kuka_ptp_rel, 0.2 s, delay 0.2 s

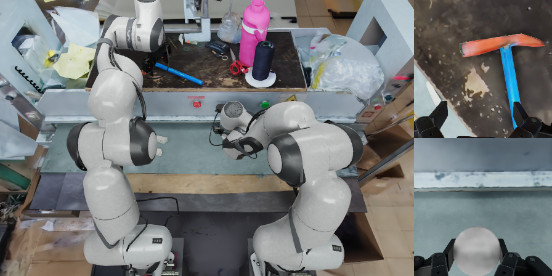R joints -5 17 21 -134 -38 164 49, 552 -73 145, 30 0 -95, 0 -100 0, 59. L joints 3 23 -8 -76 9 106 -58, 716 238 421, 14 9 -99, 78 -62 6, 88. Camera -108 -1 1203, 51 2 -86, 1 -100 -2

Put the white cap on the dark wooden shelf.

R: PTP_REL {A1 -0.89, A2 -3.18, A3 2.23, A4 0.57, A5 5.89, A6 -3.11, A7 -4.26}
R: GRIP(20.0)
L: PTP_REL {A1 0.96, A2 -4.42, A3 0.01, A4 -6.07, A5 -0.98, A6 2.13, A7 5.37}
L: GRIP(88.1)
